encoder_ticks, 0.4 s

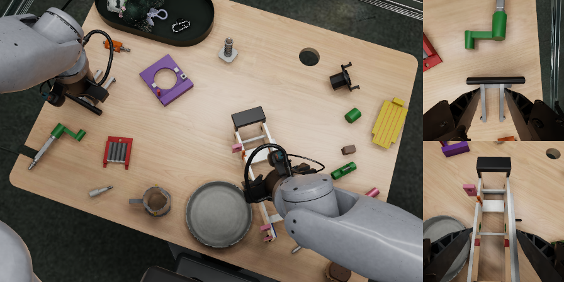R joints -44 -51 -12 -104 86 24 -43, 310 -28 55, 34 24 -91, 59 -81 1, 77. L joints 34 -35 12 -61 96 -45 6, 367 411 16, 0 0 -100, 22 98 0, 42. Camera 93 23 937, 27 9 -96, 33 -95 0
1545,1471,1917,868,3031,2325,1556,77,2440,1652,2188,1353,3138,1540,2117,42

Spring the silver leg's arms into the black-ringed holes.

1567,1542,1929,749,3061,2350,1505,78,2373,1704,2190,1235,3191,1480,2119,0
